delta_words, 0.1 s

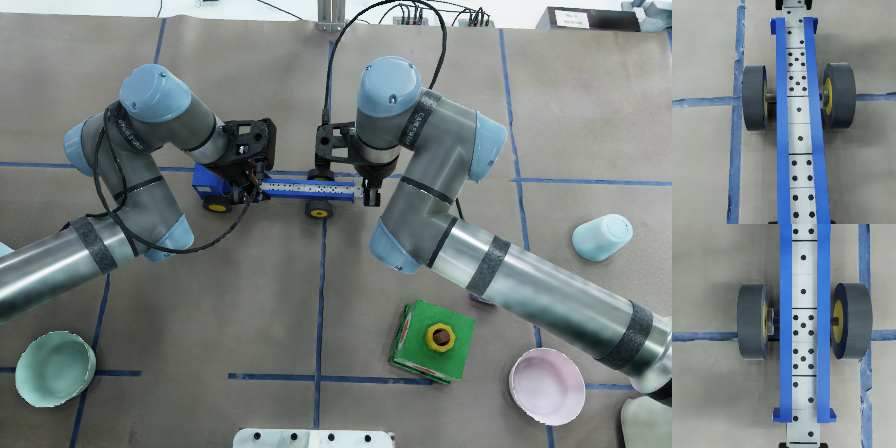R 72 753 347, 0 100 0, 5 0 100, 22. L -129 765 357, 35 94 0, -4 1 -100, 33. Camera 807, 1 94 35, 100 -1 0

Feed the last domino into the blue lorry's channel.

R left 4 away 1 tipaway 0 close 21 L right 0 tipaway 0 close 33
